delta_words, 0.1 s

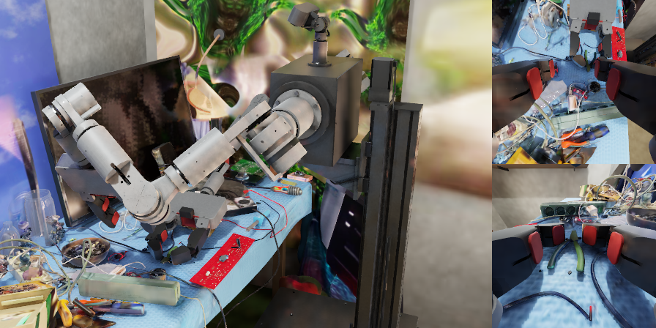R -242 843 1511, -36 27 -89, -93 0 37, 10. L -322 715 1481, 24 82 52, 92 -2 -38, 106. Camera 866, 0 34 94, 100 0 0

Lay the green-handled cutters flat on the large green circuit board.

R left 1 up 5 tipnear 1 close 8 L right 0 tipaway 0
